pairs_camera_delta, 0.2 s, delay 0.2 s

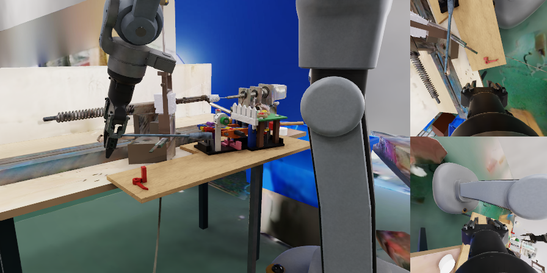R 378 -27 1104, -32 84 -43, -32 -53 -79, 29. L -220 28 714, -33 84 43, 34 53 -78, 40. Camera 307, 0 -97 -25

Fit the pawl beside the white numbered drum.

R: position x=+0 y=+0 z=+0 rotation rx=+0.1 ry=+0.0 rz=+0.0 grip=-1 | L: position x=+34 y=-10 z=+8 rotation rx=-7.0 ry=+1.9 rz=-10.7
